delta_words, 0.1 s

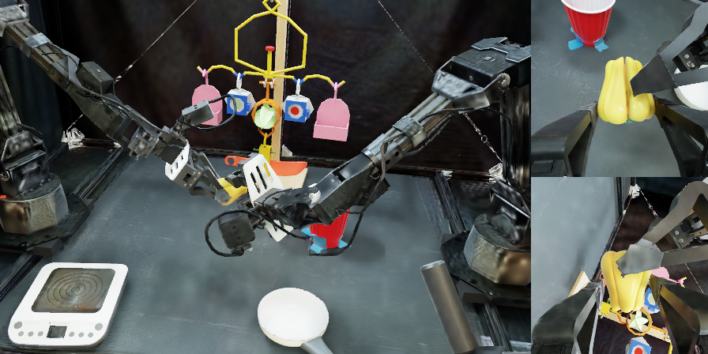R -39 450 781, -63 32 71, -38 -92 7, 43. L -62 457 787, 80 59 7, 20 -16 -97, 49. Camera 618, 2 47 88, 100 -4 0

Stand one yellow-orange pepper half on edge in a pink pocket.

R close 43 L right 0 tipaway 0 close 36
